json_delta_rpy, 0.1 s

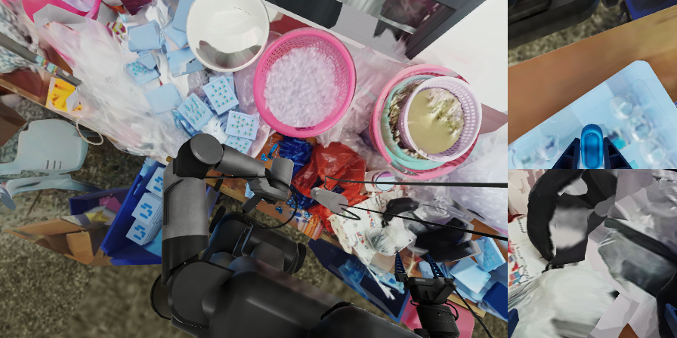R 236 -427 153, 76 27 -60, 35 -94 2, 101. L 210 150 32, -25 9 -96, 32 95 0, 15. Camera 228 191 993, 6 3 -100, 43 -90 0

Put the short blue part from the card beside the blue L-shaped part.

{"left": {"position": {"x": 0.3, "y": 0.3, "z": 0.2}, "grip": 0.00}}
